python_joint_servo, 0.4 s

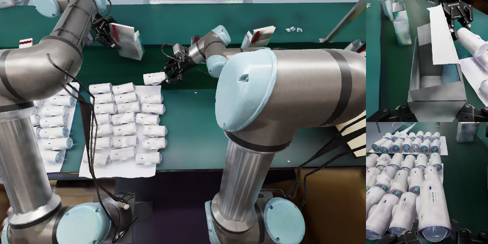R joints 91 -59 101 -124 -41 80, 575 78 96, -11 76 -65, 99 13 -1, 49. L joints 94 -37 49 -82 -131 -62, 750 278 132, -21 -67 -71, -96 29 1, 58. Camera 67 7 783, 38 -2 -92, -2 -100 1
right.servo_j([1.592, -1.035, 1.768, -2.160, -0.709, 1.393])
right.gripper.move(0.049)
left.servo_j([1.637, -0.648, 0.857, -1.438, -2.291, -1.079])
left.gripper.move(0.058)

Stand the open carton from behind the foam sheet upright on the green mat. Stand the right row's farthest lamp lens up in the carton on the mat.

right.servo_j([1.589, -1.042, 1.764, -2.150, -0.710, 1.387])
right.gripper.move(0.038)
left.servo_j([1.639, -0.647, 0.857, -1.435, -2.290, -1.077])
